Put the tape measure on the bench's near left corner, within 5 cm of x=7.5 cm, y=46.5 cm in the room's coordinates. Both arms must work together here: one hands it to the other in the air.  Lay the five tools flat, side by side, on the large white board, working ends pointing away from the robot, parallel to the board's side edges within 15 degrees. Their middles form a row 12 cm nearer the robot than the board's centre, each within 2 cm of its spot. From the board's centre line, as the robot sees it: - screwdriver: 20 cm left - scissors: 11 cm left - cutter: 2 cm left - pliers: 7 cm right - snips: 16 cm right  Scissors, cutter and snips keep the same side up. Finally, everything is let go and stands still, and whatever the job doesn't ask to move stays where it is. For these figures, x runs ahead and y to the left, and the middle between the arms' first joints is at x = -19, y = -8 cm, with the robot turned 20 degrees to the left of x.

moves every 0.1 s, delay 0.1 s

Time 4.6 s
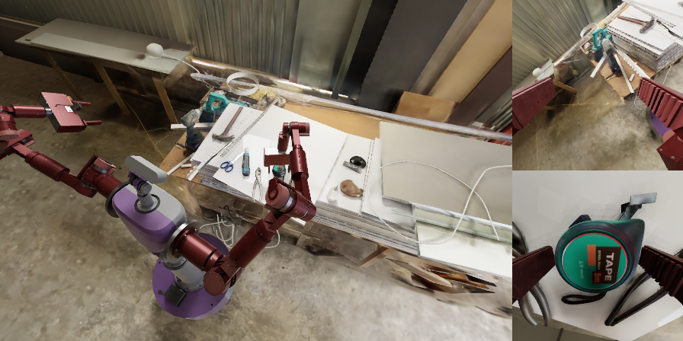C556 R524752413499600500600501506081e528667324 L317684445543563565556539426092e221700407

R500500500500500500460
R500500500500500500460
R500500500500500500460
R500500500500500500460
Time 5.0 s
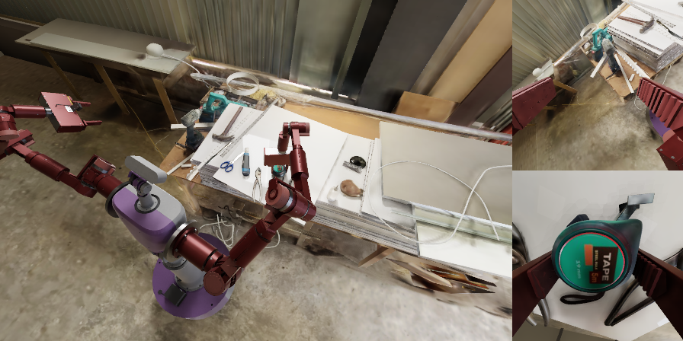C556 R524752413499600500600501506063e528667324 L317684445543563565556539426092e221700407

hold
L501500500
R500495500 L512501500499503500500
R500490500 L522502499498506499500e502493492
R498475500 L537504499496510499500e504487493
R497462501501500502490 L550505499495513498500
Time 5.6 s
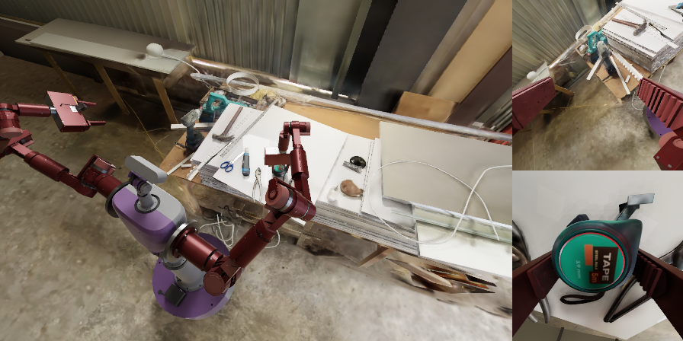C556 R525749413500600499600500505063e528666324 L324684445548564561551536422092e222697406

R486455504502502509490 L557505498494515498500
R477451507503503514490 L560505498493516498500
R465452510504504521490 L562506498493516498500
R455456513505506527490 L561506498494516498500
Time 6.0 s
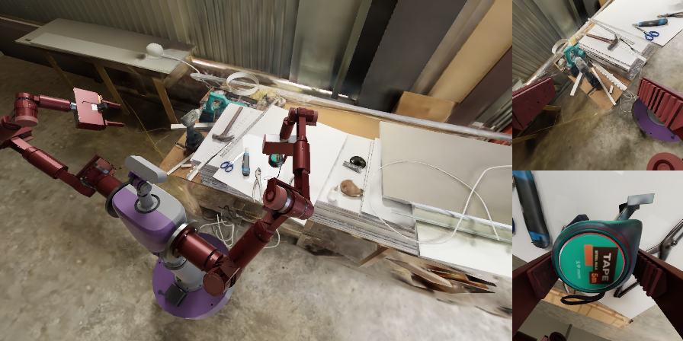C556 R517729415484599503599516502063e527666323 L349686444562566542532528409092e228687409

R448462515506506530490 L560506498494516498500e524467513
R446469515506506530490e527528498 L561506499493516498500e529465516
R443479516506507531490e534536495 L561505498493516498500
R440487517506506532490 L562507498493516498500
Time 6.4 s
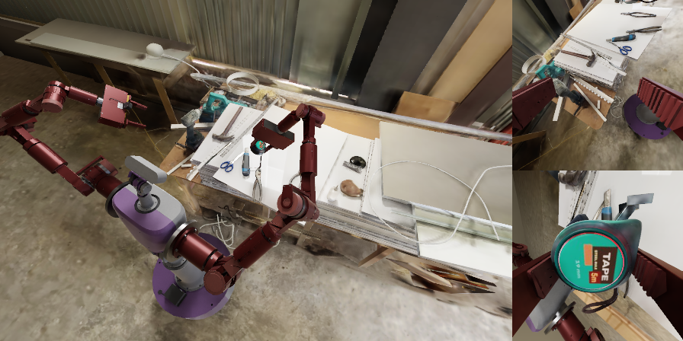C556 R494713422444581515582557496063e535674324 L375688443572567519509518402092e239673416

R438492516505506531490 L561507498493516498500
R438493517505507531490 L561508499493516499500
R437494517506507532490e533571505 L562508499493516499500e554477538
R438495516505506532490e527580512 L562509499493516499500e558483540
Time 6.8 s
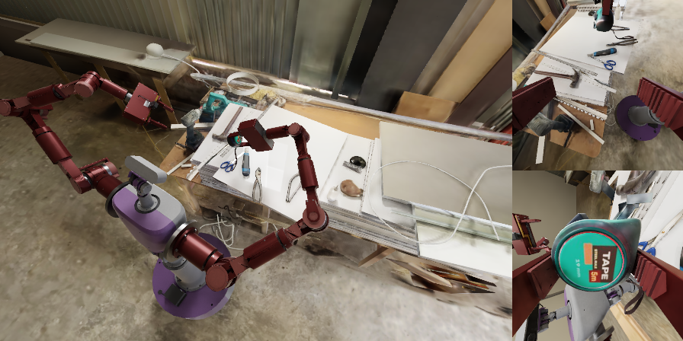C556 R466709429415545528546589496063e547693322 L402690443575566494484509402092e258662432

R443497515504505530490 L559511497493514499500
R451497517504506527490 L556511496493513499500
R463498510503504519490 L549517492496510499500
R477500506501503513490e496545515 L543521491497506500500
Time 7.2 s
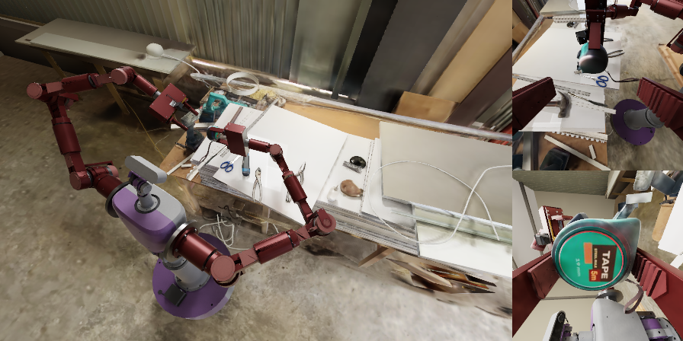C556 R443706436407505537505600501063e554722328 L426694441574562473464502407092e281658447

R489500503500501506490e497530509 L533523490
R498501502 L527523489
L520518491
Re498514503 L515513493
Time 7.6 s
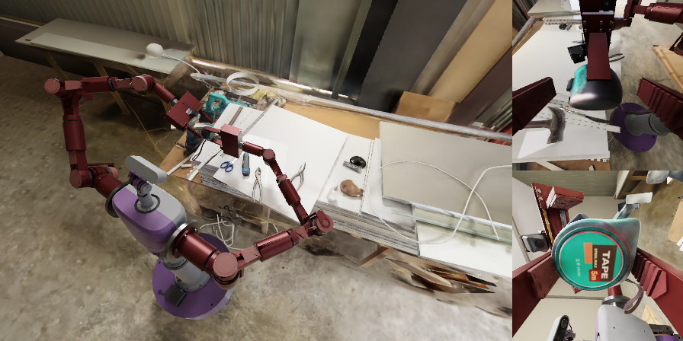C556 R439706437408497539497600502063e553734332 L440701436573561469460500408092e294657452

Re498519504 L509508495
L505505498
L503503499
hold
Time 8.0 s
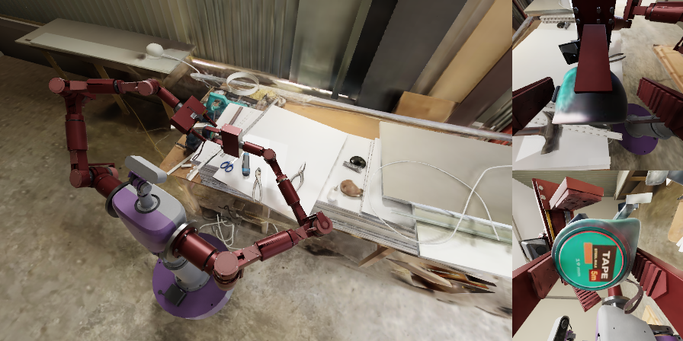C556 R439706437408497539497600501063e552738333 L444705435572561468460500408092e298657453

hold
hold
L500500500500500500460
L500500500500500500460
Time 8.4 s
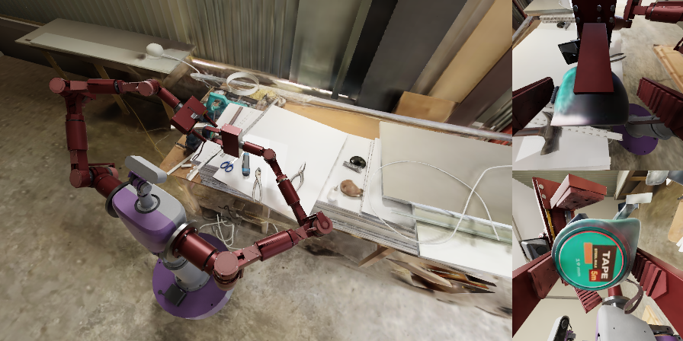C556 R439706437408497539497600501063e552738333 L444705435572561469460500408081e298657453

L500500500500500500460
L500500500500500500460
L500500500500500500460
L500500500500500500460
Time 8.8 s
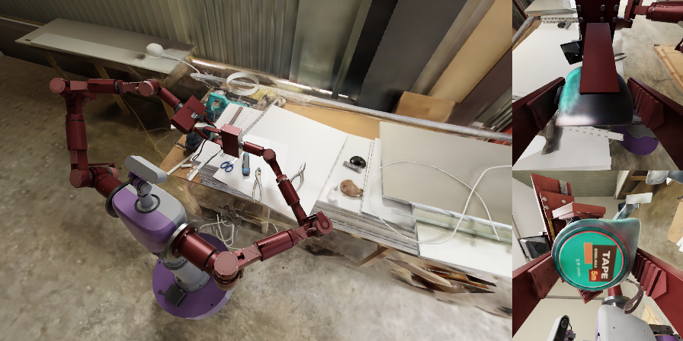C556 R439706437408497539497600501063e552738333 L444705435573561469460501408065e298657453

hold
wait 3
R500500499500500500530
R500500500500500500530
R501500500500500500521
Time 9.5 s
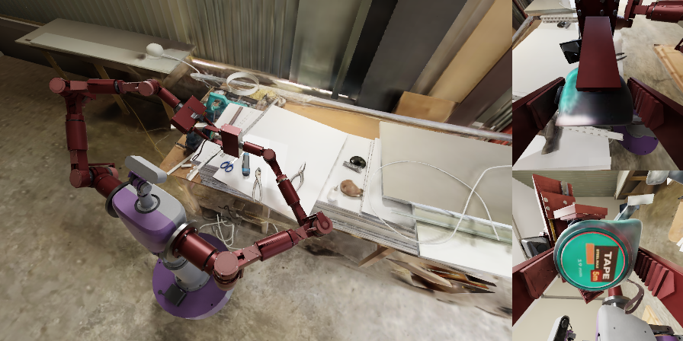C556 R439706437408497539497600501081e552738333 L444706435572562469460500408065e298657453

hold
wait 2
R501500500
R503500499
R515501494e503516492 L492503504501500502490
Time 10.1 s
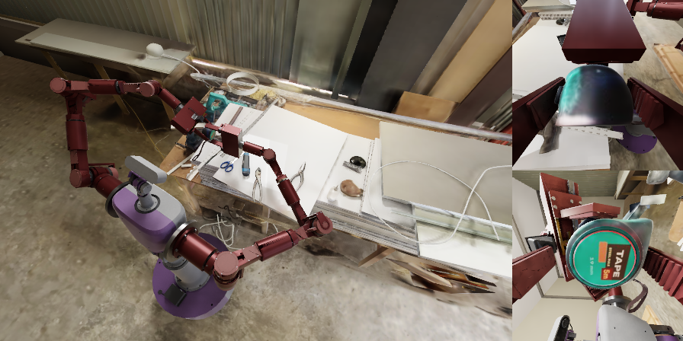C556 R439705437408497539497600501092e552738333 L444707435572562469460499408065e298657453

R525501489e505521486 L485506508503501505490
R539502485499501497500 L471513517506502511490
R549507481497501493500 L459518525508502515490
R554510480494500485500 L450522530510503517490
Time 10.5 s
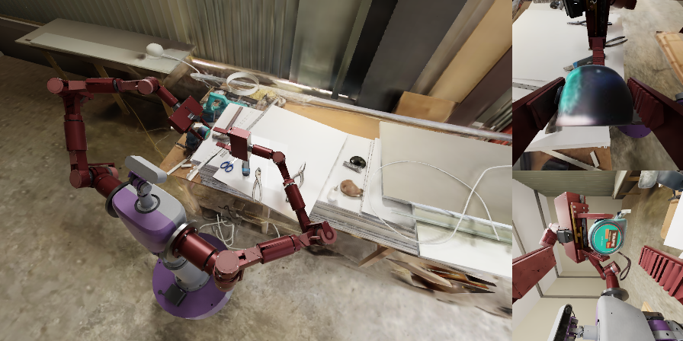C556 R452707431408500539500600500092e555740326 L434711440563572471458500409065e297656451

R556512480491500479500e509467476 L446524532511504519490
R558513480490501474500e505461483 L444524533511503520490
R559514480489501471500 L444524534511503520490
R558516480488501471500 L444524533511504520490e502491486
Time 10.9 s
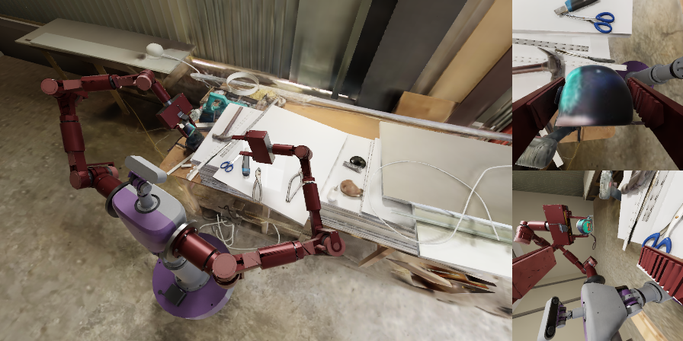C556 R476713422414536536533593486092e559726316 L411722454538591482453502412065e294654448

R559513481488501471500 L444524533511504521490e504491487
R559514479488500470500 L444524533511503521490
R559513479488500470500 L445525532511503520490
R558515479488500471500e487460502 L452532530512503520490
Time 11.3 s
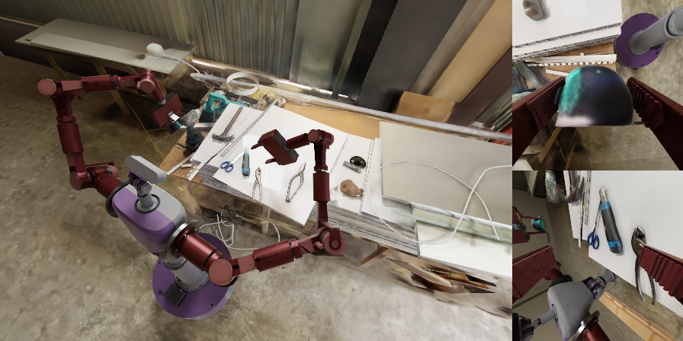C556 R502720414439575526569566471092e556708316 L387731469508600497448502415065e295651444

R557516480488501473500e487465500 L458540526512503520490
R558519479488501475500 L466550522513504520490
R556519480490500477500 L473557518514504521490
R552518481491501480500 L478561515513504520490
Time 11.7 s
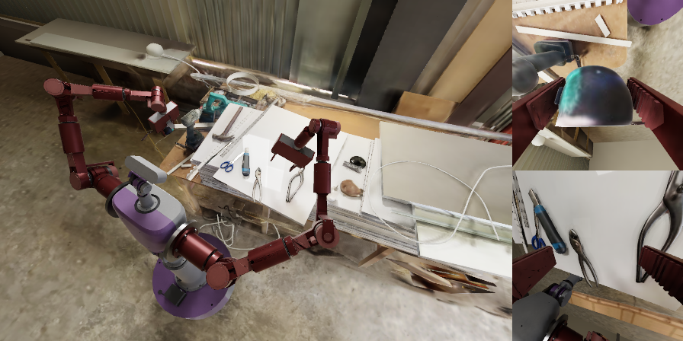C556 R527728405475596511589528463092e551696316 L370750480479596517443502418065e304650443

R547517483492501482500 L479563514513504519490
R533512488495500487500 L484563510510504515490
R521508492497500493500e498492494 L488563507506503511490e555523516
R510504496498500497500e498493496 L494563504503502507490e546528521
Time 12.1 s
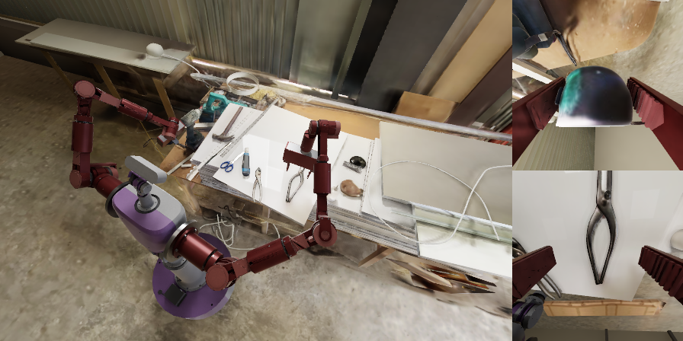C556 R545735399498600501592502460092e550693315 L363777485458584534439502421065e328653445

R502500499 L497564500501501503490
L498554499
L499545499
L499531499
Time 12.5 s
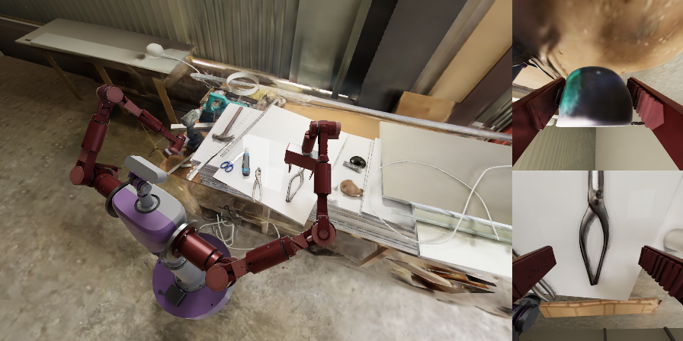C556 R547735398500600500592500460092e550691314 L362802486455582536438501421065e344664453

L499519499
L499510500
L499506500
L500503500
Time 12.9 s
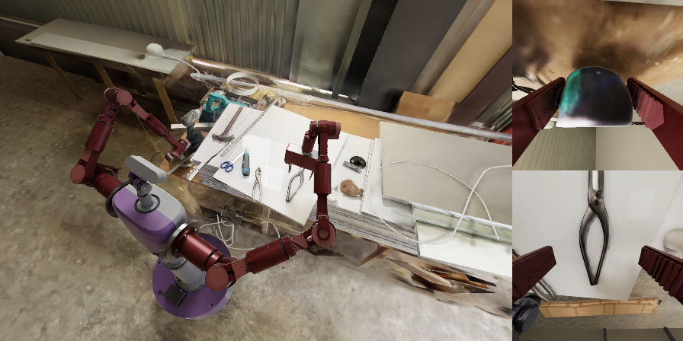C556 R547735398500600500592500460092e550691314 L361810485455582536438500421065e349669455

hold
hold
hold
R500510501500501500494 L499499500500500500521
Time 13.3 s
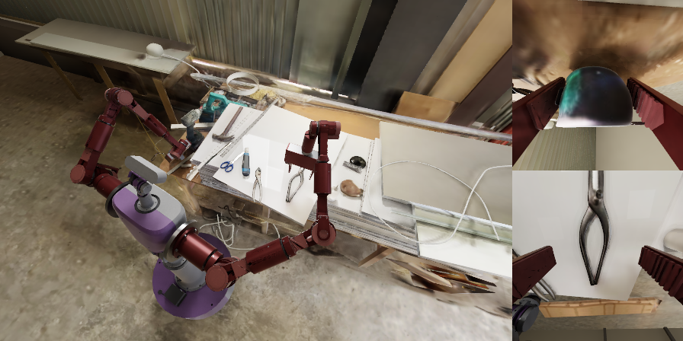C556 R547735398500600500592500460092e550691314 L362810485455582536438500421065e350670455

R500519503500501500494 L499500500500500500521
R500531504500502500500 L500497500500500500515
R499540505 L501494500
R499535503500502500500 L503482498
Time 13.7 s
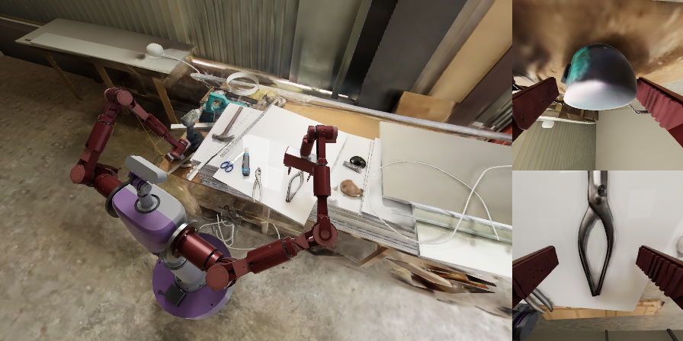C556 R546745400500600501591501459086e552694314 L361809486454581536438501421085e349669455

R500527502 L504471496
R500516501 L506464494
R500507500 L506459492
R500502500 L505468494
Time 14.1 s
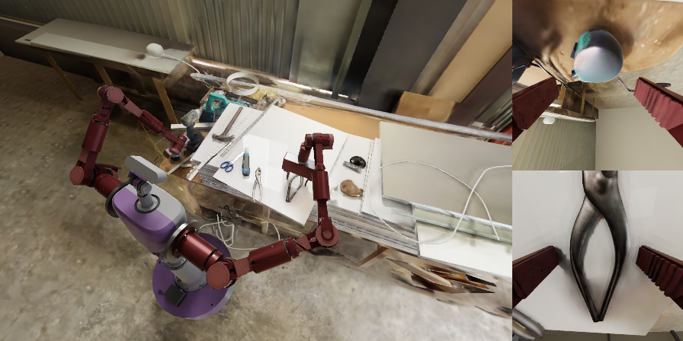C556 R546754401499600501591501458086e554699313 L363796484454581536438500421085e344663451

L503480496
L502491497
L501498499
hold
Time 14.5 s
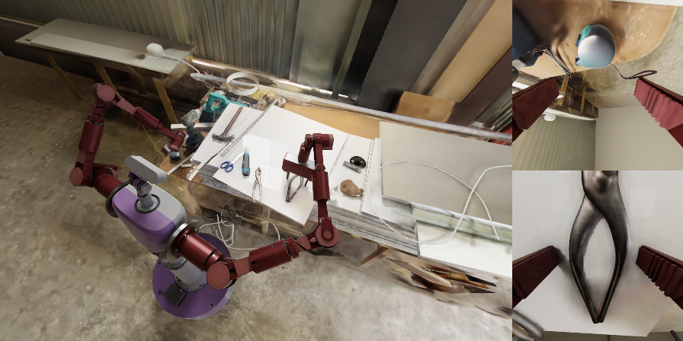C556 R546755401499600501591501458086e554699313 L364789482454581537439501421085e340658448

hold
R500500500500500500460
R500500500500500500460
R500500500500500500460
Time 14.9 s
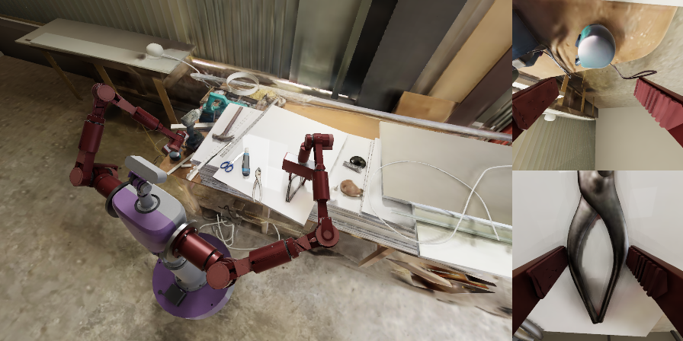C556 R546755401500600501590501457064e554699313 L364789482454581537439501421085e340658448

R500500500500500500460
R500500500500500500460
R500500500500500500460
hold
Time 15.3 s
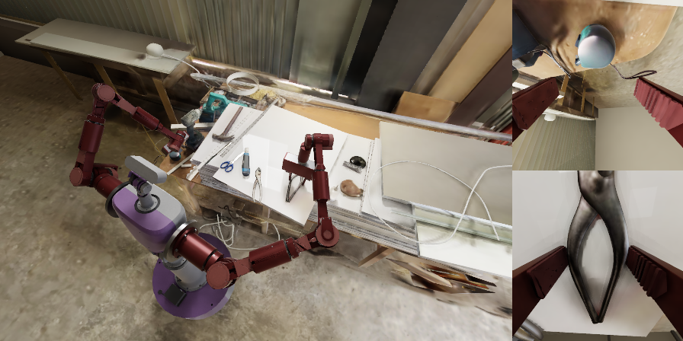C556 R546755401500600501590501457063e554699313 L364789482454581537439501421085e340658448

hold
R500498500
R500495500
R506489498500502499490
R512485496500505499490
R517491496500506500490
R520500496500507500490
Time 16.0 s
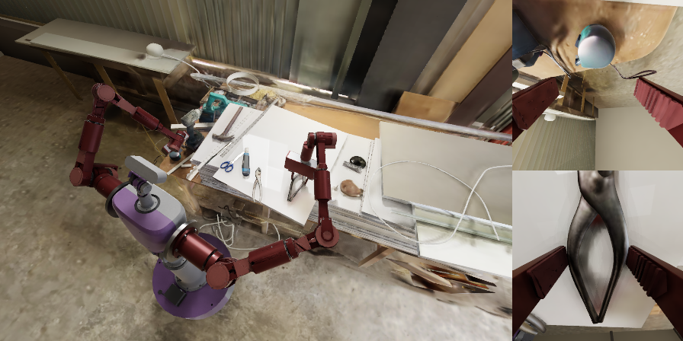C556 R549751400500600500588500453063e553698312 L364789482454581537439501421085e340658448

R514508497500505500490
R507514498500503500490
R503511499
R501506499
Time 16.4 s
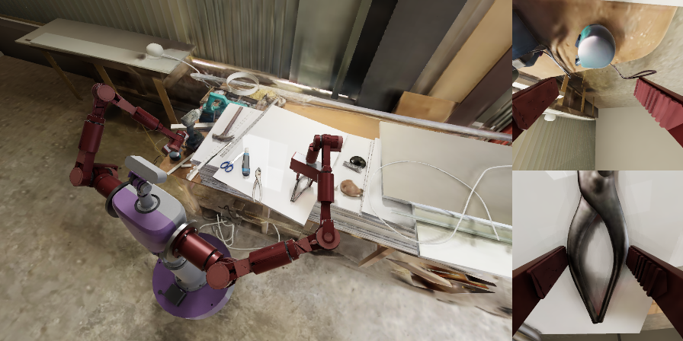C556 R555754399501600500585500447063e554699311 L364789482454581537439501421085e340658448

R500502499
hold
hold
hold
R500500500500500500516
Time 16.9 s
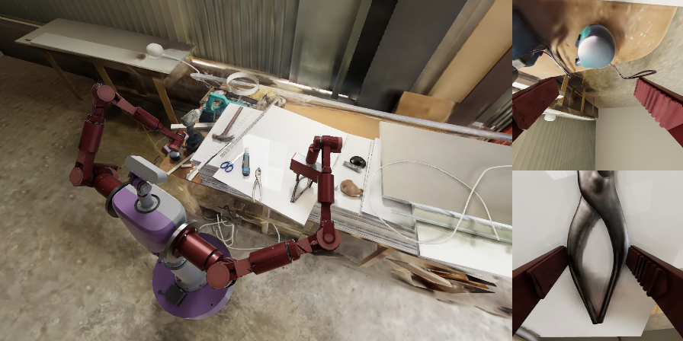C556 R555755399501600501585500447063e554699310 L364789482454581537439501421085e340658448

R500500500500500500516
R500500500500500500512
hold
hold
